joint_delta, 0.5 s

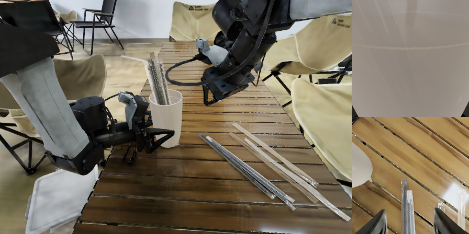R joints 33 118 104 -48 -3 -8, 423 -26 149, 37 29 -88, 65 -76 3, 45. L joints -11 127 39 80 48 5, 398 104 71, 50 -86 -9, -86 -50 2, 77. Camera 10 16 387, 80 11 -59, 12 -99 -2

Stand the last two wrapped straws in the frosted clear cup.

R500584530426512497501 L500500500500500500495
